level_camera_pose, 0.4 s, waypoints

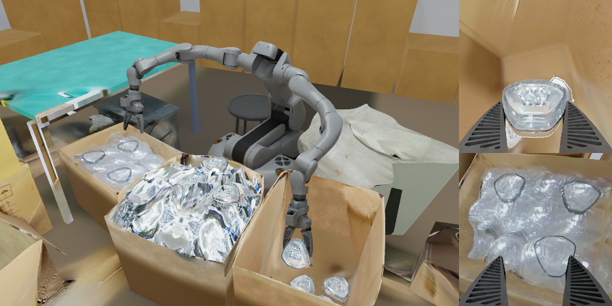R -577 1059 1790, -9 93 -36, -89 9 45, 119. L 302 1227 1023, 0 91 -41, -81 24 53, 114. Camera 1552, 0 56 83, 100 0 0
R356765697491593464411509545119 L575807506500591459419524553114

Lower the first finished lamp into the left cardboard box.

R347777706486595474412501548120 L583832505499592461429527565074
